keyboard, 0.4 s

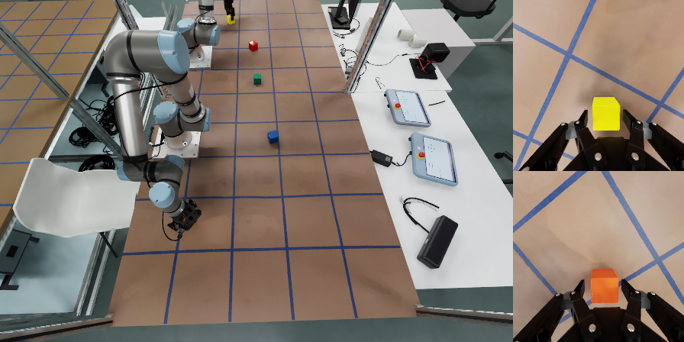R -320 980 295, -1 100 1, -55 0 -84, 73. L -224 979 1974, 0 100 -1, 50 0 -87, 71. Camera 1013, -1 87 49, 100 1 0

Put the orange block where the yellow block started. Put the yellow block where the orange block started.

R> r63 s1 z15 L> r63 z17
